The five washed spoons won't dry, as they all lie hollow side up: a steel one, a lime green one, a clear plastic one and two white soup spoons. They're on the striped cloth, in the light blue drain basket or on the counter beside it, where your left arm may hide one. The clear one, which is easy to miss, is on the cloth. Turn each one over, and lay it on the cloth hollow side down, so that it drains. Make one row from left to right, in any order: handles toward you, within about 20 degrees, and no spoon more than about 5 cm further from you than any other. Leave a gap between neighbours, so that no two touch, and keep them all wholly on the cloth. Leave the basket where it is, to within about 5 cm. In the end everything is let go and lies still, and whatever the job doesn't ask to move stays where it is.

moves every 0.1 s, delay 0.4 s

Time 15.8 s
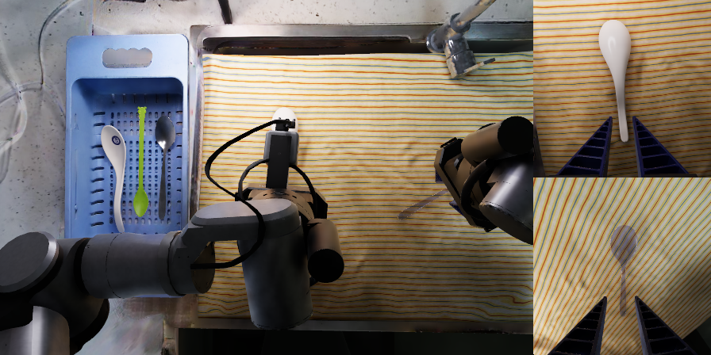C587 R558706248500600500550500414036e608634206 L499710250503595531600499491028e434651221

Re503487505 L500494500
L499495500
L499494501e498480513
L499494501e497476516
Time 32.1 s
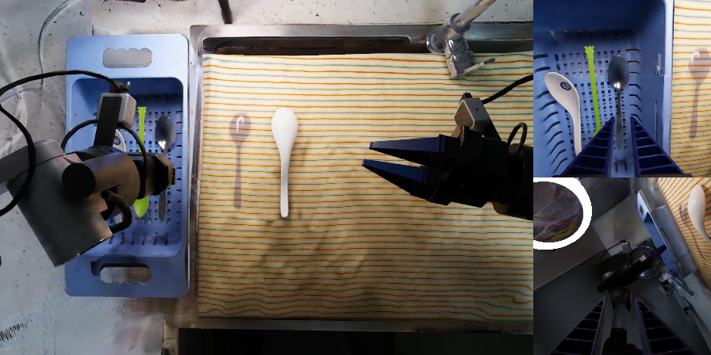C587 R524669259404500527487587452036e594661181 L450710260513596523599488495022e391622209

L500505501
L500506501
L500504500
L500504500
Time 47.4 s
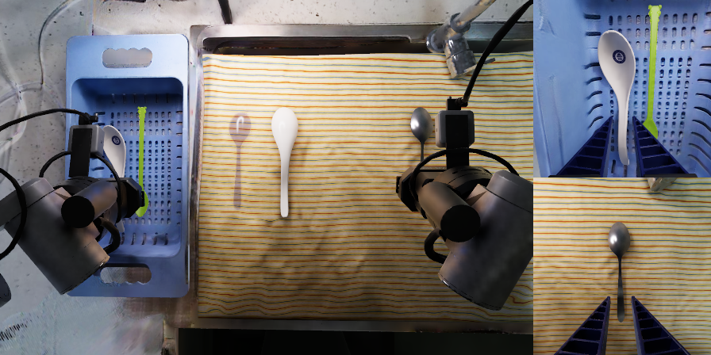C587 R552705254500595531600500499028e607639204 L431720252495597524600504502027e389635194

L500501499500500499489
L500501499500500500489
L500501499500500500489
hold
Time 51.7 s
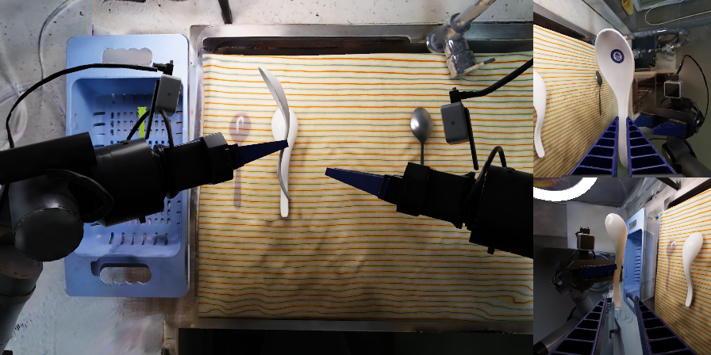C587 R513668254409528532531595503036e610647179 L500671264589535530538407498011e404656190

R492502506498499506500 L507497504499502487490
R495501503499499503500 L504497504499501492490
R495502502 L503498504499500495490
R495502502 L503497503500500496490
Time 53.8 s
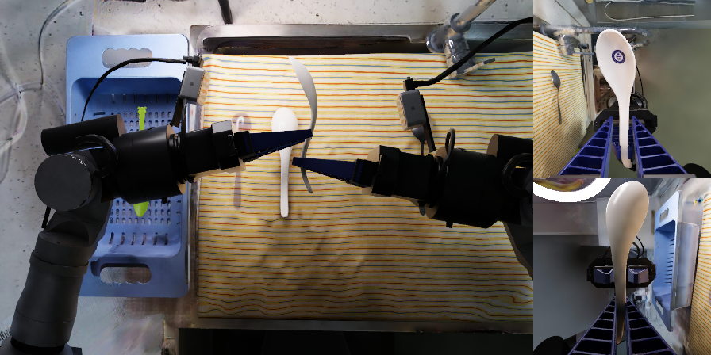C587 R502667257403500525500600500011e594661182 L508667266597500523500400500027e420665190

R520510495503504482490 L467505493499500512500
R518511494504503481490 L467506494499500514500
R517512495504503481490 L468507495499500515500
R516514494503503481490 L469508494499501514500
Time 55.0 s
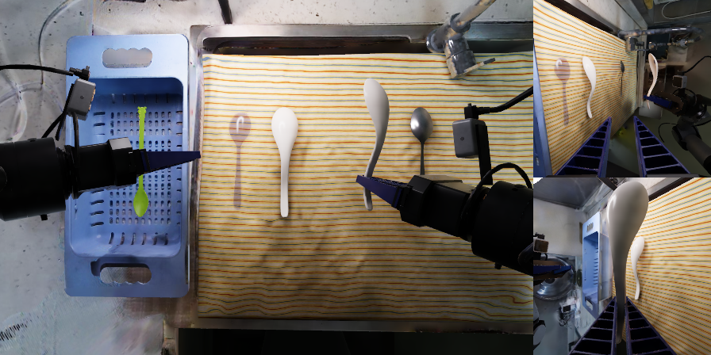C587 R524683252427557537563578503011e616639177 L470677261587545521545411503030e396649185

R506519496500499481490 L477519498497502514500
R505519496499499481490 L480518498497501514500
R504519498499498481490 L482518498498502514500
R504520497499498481490 L486518497498503514500
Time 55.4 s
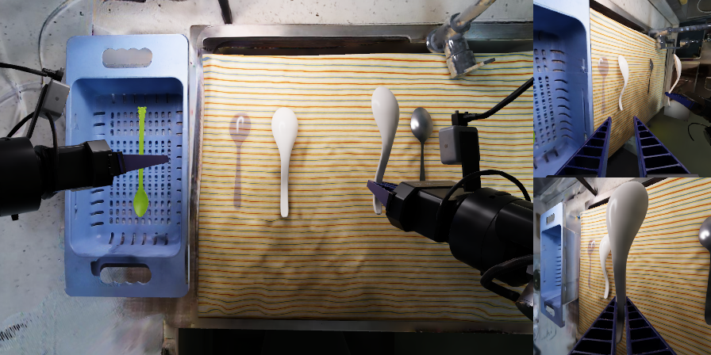C587 R529691251447575538582557503011e616638184 L457684260576562519563422504030e391642186

R505521498498498481490e472516526 L488517498498502514500
R505522499497498481490 L491516498497502514500e503499511
R505523500497499482490 L492515498497503514500e504500513
R504523500497500486490 L496513498498503513500
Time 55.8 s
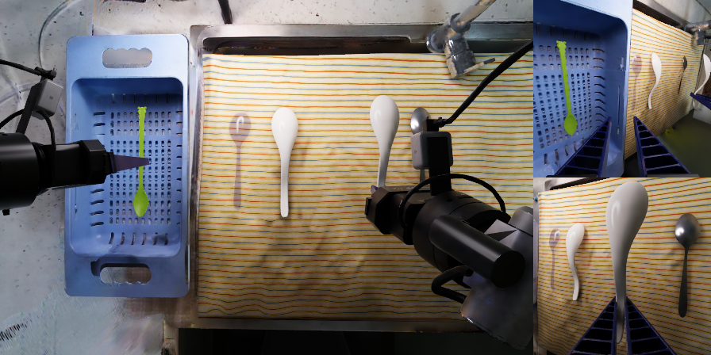C587 R532699250469588536595531504011e608643195 L448692260561578515578438505030e389638189

R503522500498500490490e486500515 L496513498497503513500
R503519501499500495490e496497509 L496513498497503514500
R502517501 L497512499497502514500
R503510501500501499519 L500511498497503513500
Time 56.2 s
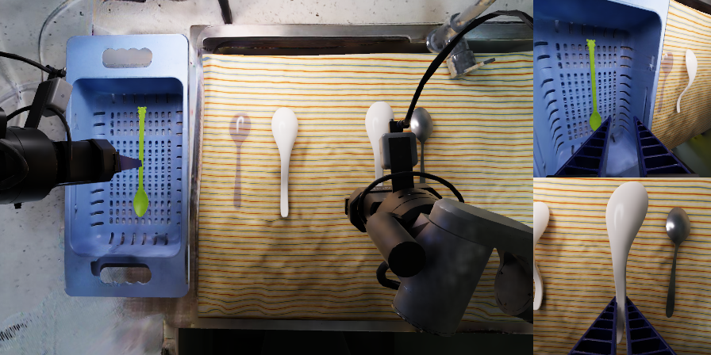C587 R533708249492594532600506506011e597648205 L444699260544589511590456505030e390637195

R503505499500501499519 L500510498497503513500
R502500500500500500514 L500510498497503513500
R502498500e504491506 L501509499496503513500
R502491500e504488510 L501508499497502511500
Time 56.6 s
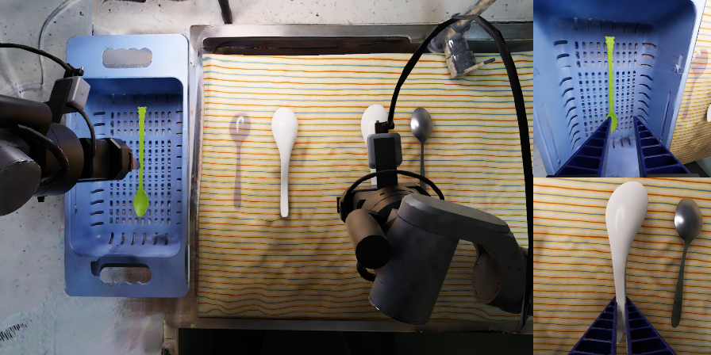C587 R533715249498595531600501506013e594648209 L441704259524597507597476504030e393636201

R501485501 L501507499498502508500
R500490500 L500505498498501504500e501491509
R500490501 L501502499e496487506
R501489500e502488509
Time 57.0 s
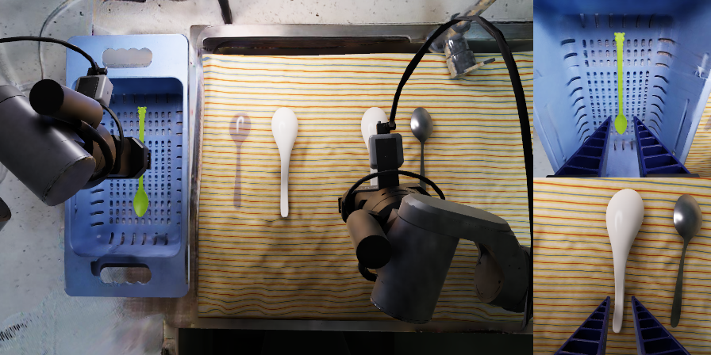C587 R534715249498595531600500506028e595647209 L440708259505600502600495501030e398637209

R501489502e503486511
R501492501
R500493500
R501493500 Le496492502
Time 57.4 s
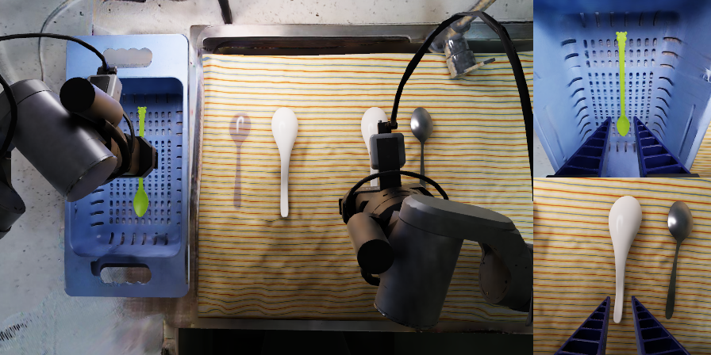C587 R534710249498595531600500506028e595644212 L440710259500600500600500500030e400635213

R501493501e502488509 Le496490502
R501493501e502485510
R501495501
R500498500
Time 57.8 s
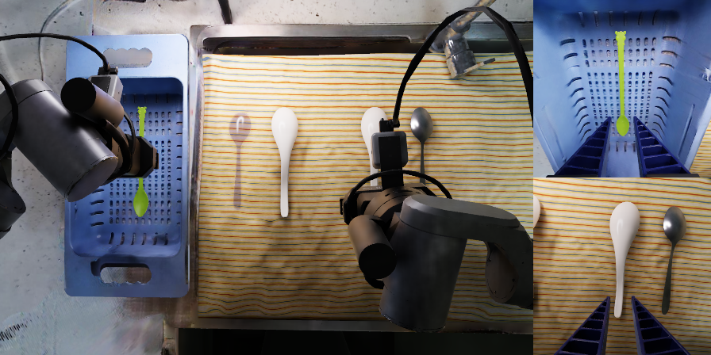C587 R534707249498595531600500506028e596641214 L441710259500600500600500500030e400634213

hold
hold
hold
hold
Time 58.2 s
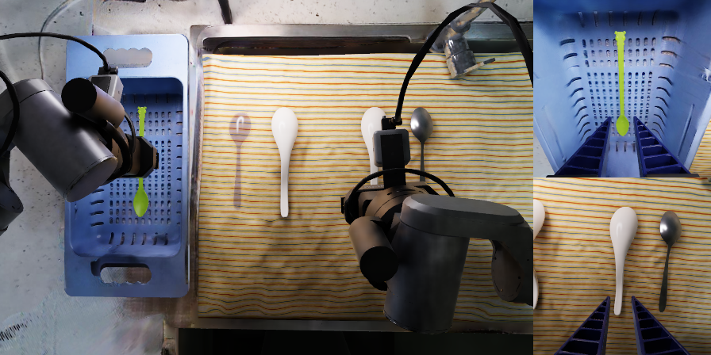C587 R534705249498595531600500506028e597637217 L441710259500600500600500500030e399633213

hold
hold
L500502500
L500505500
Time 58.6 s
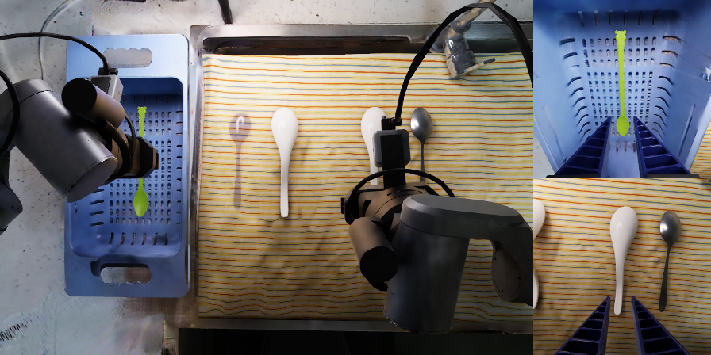C587 R534705249498595531600500506028e597637217 L440710259500600500600500500030e399632213

L500507499
L500505498
L500505499
L500506500
L500507498
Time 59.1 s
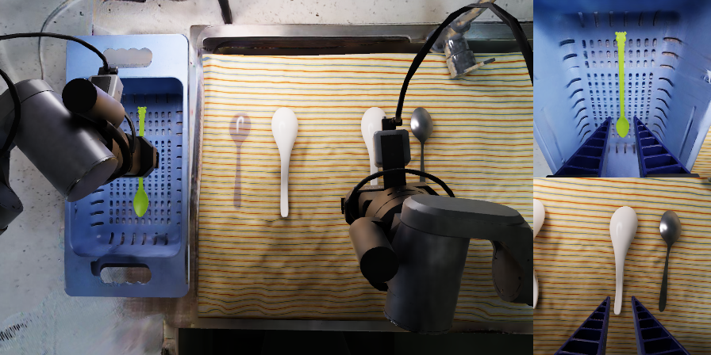C587 R534705249498595531600500506028e597637217 L441711259500600500600500500030e399633213

L499505498
L500505499
L500506500e499498500
L500507499e499498500
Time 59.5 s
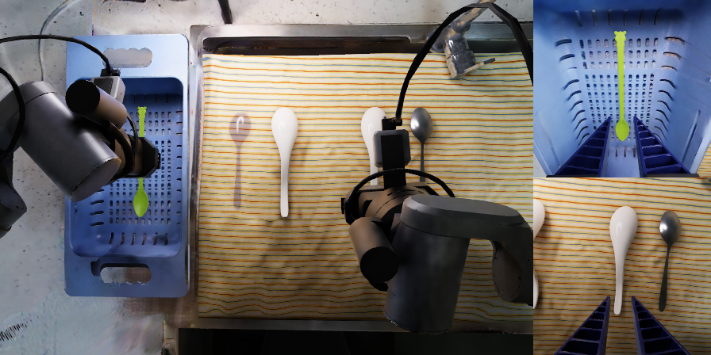C587 R534705249498595531600500506028e597637217 L441712259500600500600500500030e399633213

L499504499
L499504499
L499505500
L499507499
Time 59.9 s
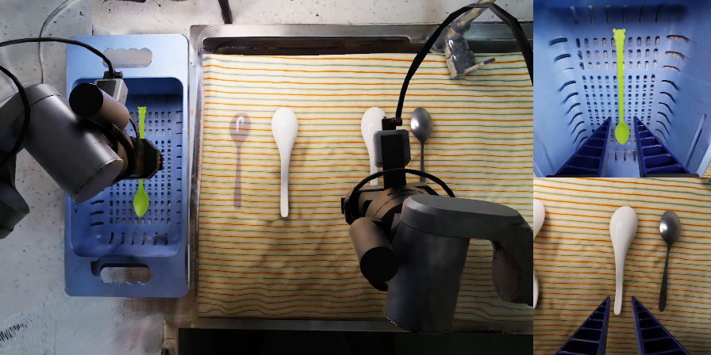C587 R534705249498595531600500506028e597637217 L441715259500600500600500500030e400634213

L500505499
L500505499
L500506499
L500507498
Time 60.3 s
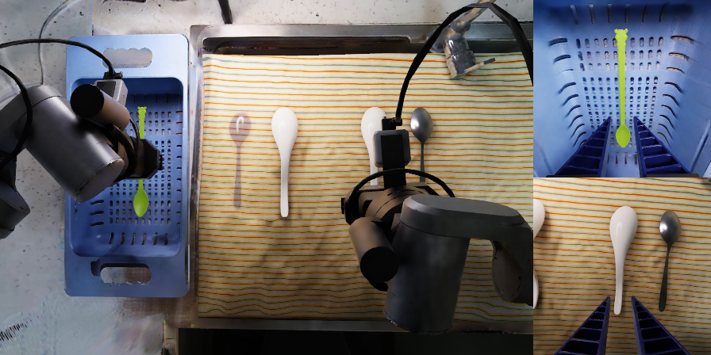C587 R534705249498595531600500506028e597637217 L440716259500600500600500500030e400634213

L500505498
L500505499
L500506499
L500507499
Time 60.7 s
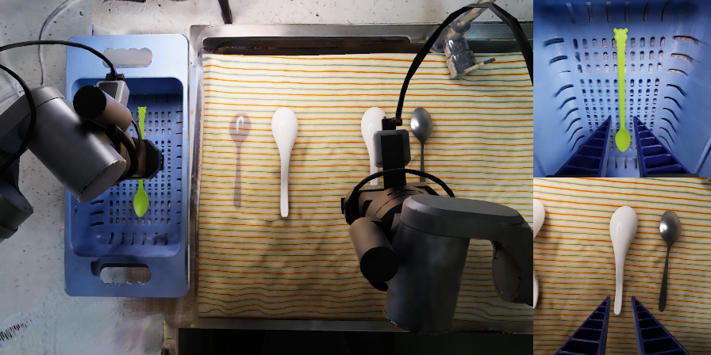C587 R534705249498595531600500506028e597637217 L440718259500600500600500500030e400634213

L500505499
L500504499
L500504499
L500505499
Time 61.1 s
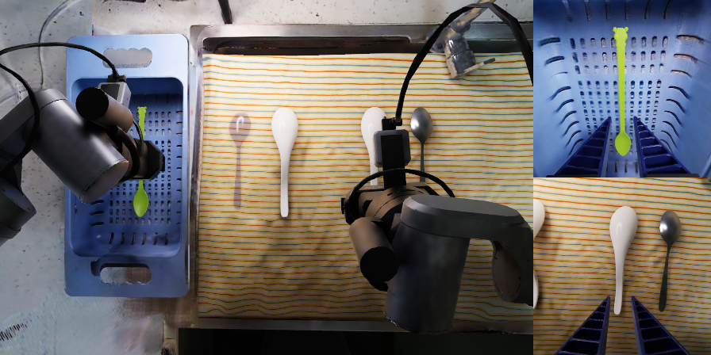C587 R534705249498595531600500506028e597637217 L440720259500600500600500500030e400635213

L500505499
L500505499
L500505499
L500500500
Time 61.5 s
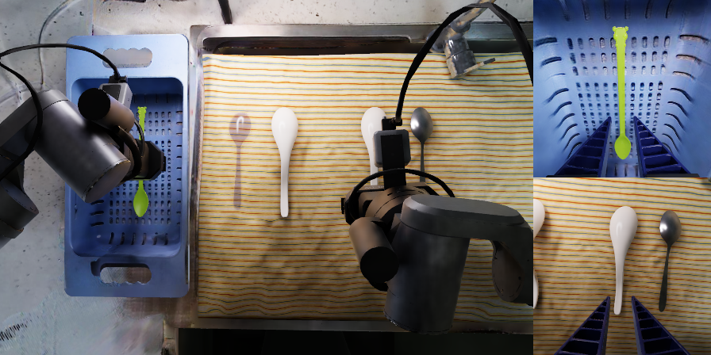C587 R534705249498595531600500506028e597637217 L440721259500600500600500500030e401636213

hold
L500499499
L500500499
L500499500
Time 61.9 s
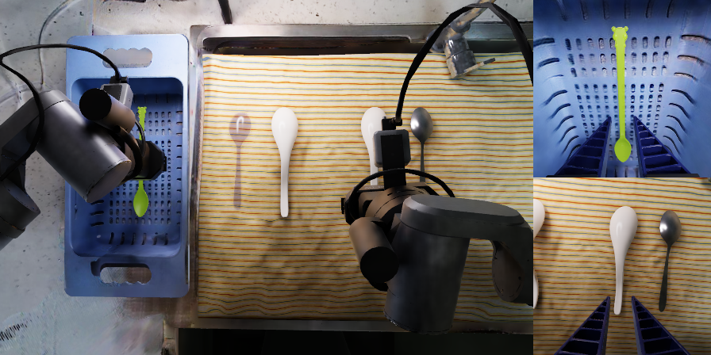C587 R534705249498595531600500506028e597637217 L440722259500600500600500500030e401636213

hold
L500499500500500500470
L500499500500500500470
L500499500500500500483
L500499500500500500495
L500499500500500500495
L500499500500500500495
R500493501499503503509 L500490500
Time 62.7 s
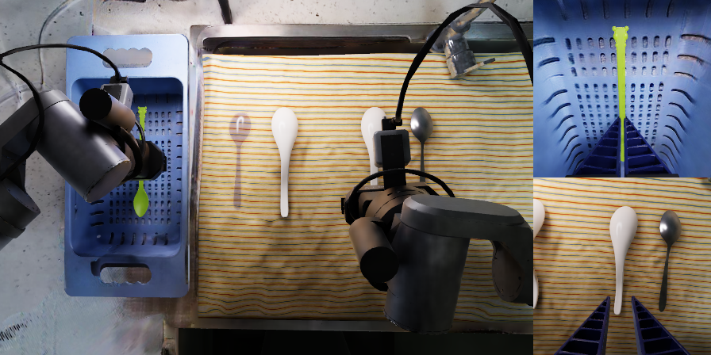C587 R534705249498595531600500506028e597637217 L440722259500600500600500500006e401636213

R499486501498506505509 L500482500
R499484503498508508505 L501472502
R499485502497509510500e515488495 L502466501
R499489502498509509500e513488495 L502470502
R499489503498508508500 L508472501501503496495
R498489501497508508500 L514469499501505493495
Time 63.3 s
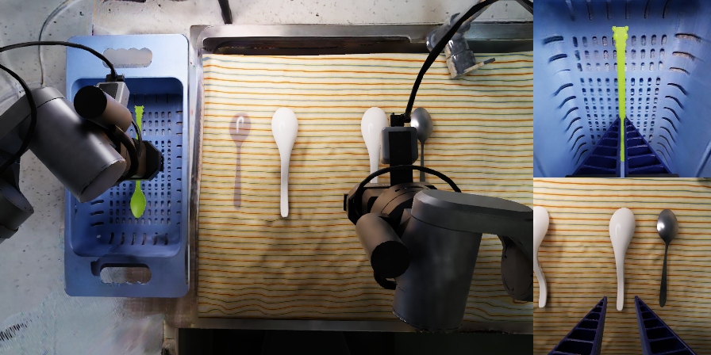C587 R534701249495595529600506500036e599635216 L440717258500600500600500500006e400634213

R499488503497509508500 L515466500501505493495
R498489502496508509500 L520470499501506492495
R499489503496509509500 L524474499502507490495
R500490504495510508500 L526475499502507489495
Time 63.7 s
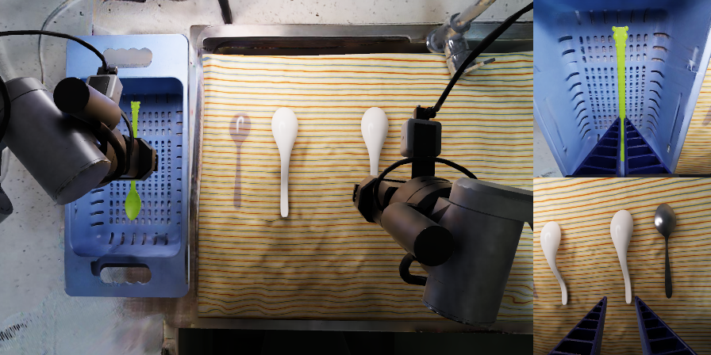C587 R533696249486595526598518487036e604631214 L443704258504600500600496498006e397629214

R501494504497506504500 L515485500501504494495e497491501
R500492505496507506500 L517487500502506492495e497493499
R499487504494511510500 L525484497502509487495
R501491506496509507500 L519488498502506491495
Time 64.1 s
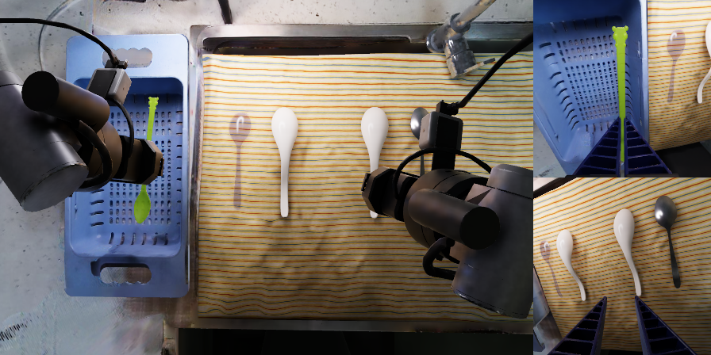C587 R532692249477595523592529475036e608630211 L452692257517599500598483489006e396625214

R500491505495509507500 L519489499502506490495
R498487504492512510500 L527486497503509486495
R499484507491514511500 L531485498505509484495
R499484507491513510500 L532485497505509484495
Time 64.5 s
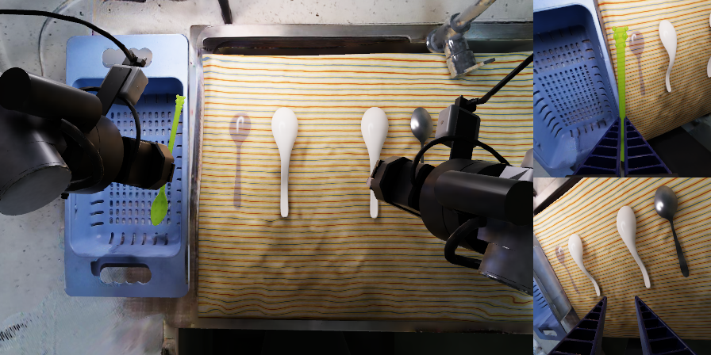C587 R531687250469593520586536463036e610628208 L460685256530595500593470479006e395623213

R499484507490513510500e501505495 L531486496505508484495
R498484507489513510500e500506496 L531487497506508484495
R497485506489512510500 L528489497506508484495
R497485506489512510500 L527489497507508483495
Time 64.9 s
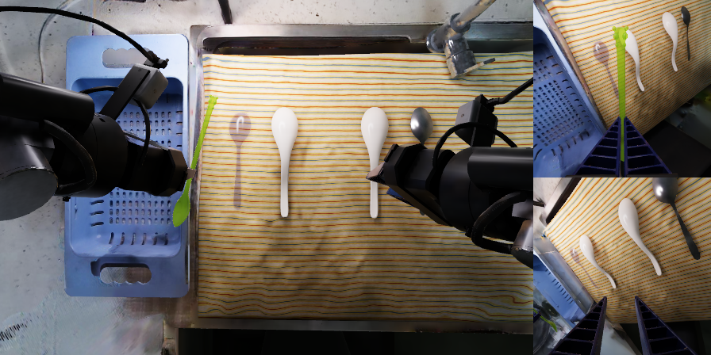C587 R530683251460591515575541448036e612628206 L469680256546589500584456467006e394625212

R496485507488512510500 L524491498507507484495
R496485507487512510500 L522492499507506484495e508525489
R496485507486512509500 L520492499508506484495e509526487
R496485507487511509500 L518492499508505484495
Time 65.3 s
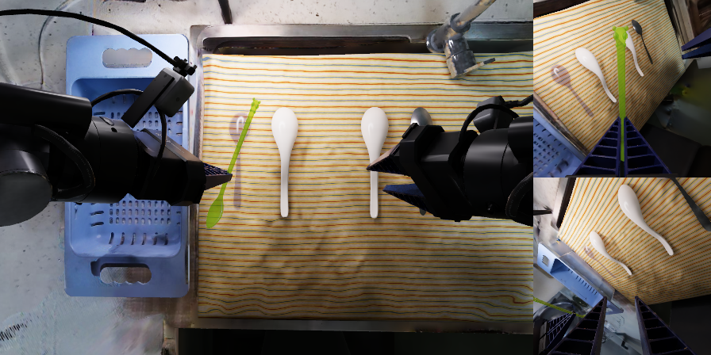C587 R528675252448585508556541428036e612629205 L484674254568573499564440451006e395632209

R495484507487510509500 L516493500508504484495
R495485506486511508500 L515494500508504483495
R493486506485510508500 L513495500509504484495
R492485506485509508500 L512496500509503484495
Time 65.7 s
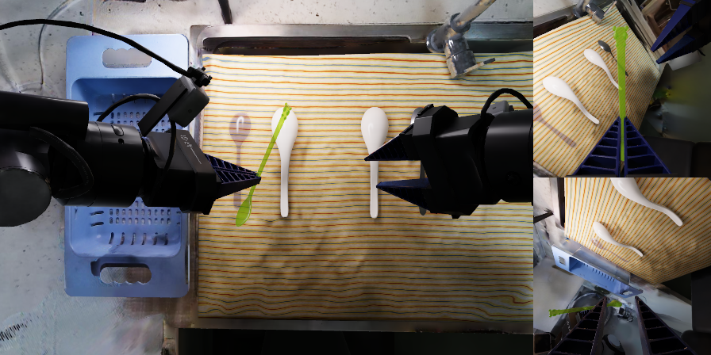C587 R526668254437578502537532413036e612630205 L493670253583555499543434438006e398641204

R492486506485509507500 L511496500509502484495
R491487506485509507500 L510496501509501484495
R490488505484508507500 L508496501509501484495
R488489504484507507500 L508497500509501484495
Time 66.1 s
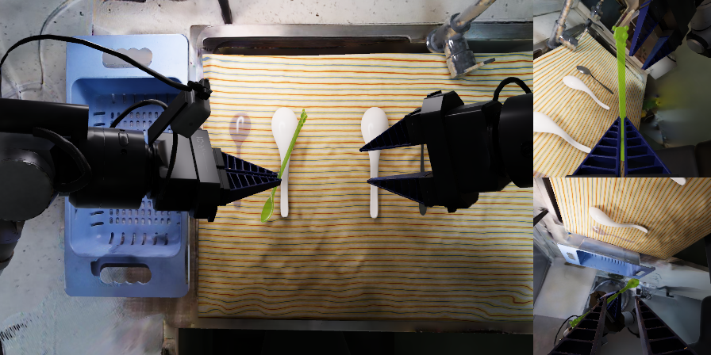C587 R523663255429570497523519404036e610631206 L499667252593537498524435428006e402649200

R486493503483507507500e489511505 L507498500507500487495
R485495502483507506500e489512504 L506498500504500491495
R486497501483506506500 L503499501502500496495e516510496
R486500500483506506500 Le512508497
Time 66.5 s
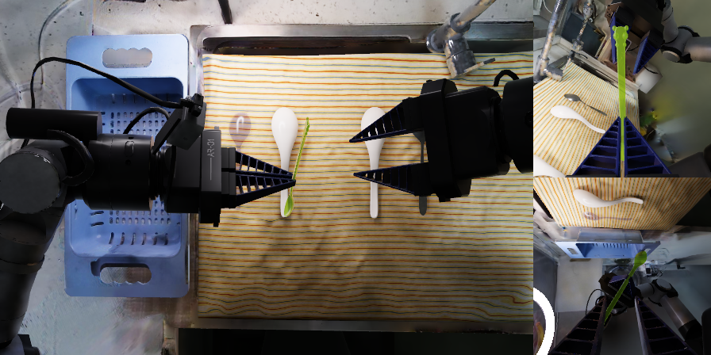C587 R519656257421561491510498401036e608632209 L503664252599514498506444418006e409657195

R486504500482505506500
R488506499482505505500
R490507499487504503500 L500502500
R491506499493502502500 L500502500
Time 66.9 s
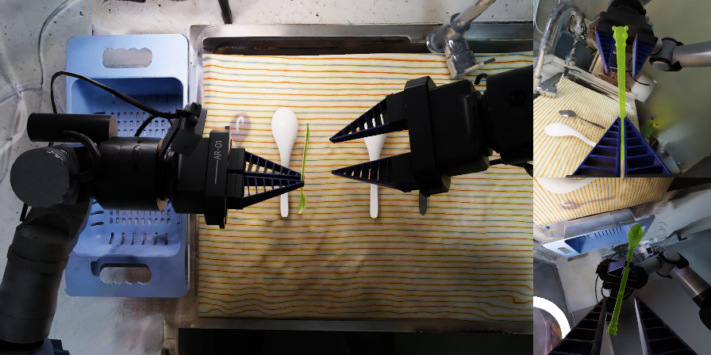C587 R512654257414549484502471404036e603636211 L506663252600500498498450413006e416663192

R495504500496501501500 Le507504497
R496503500 Le508505497
R495503500
R495504499
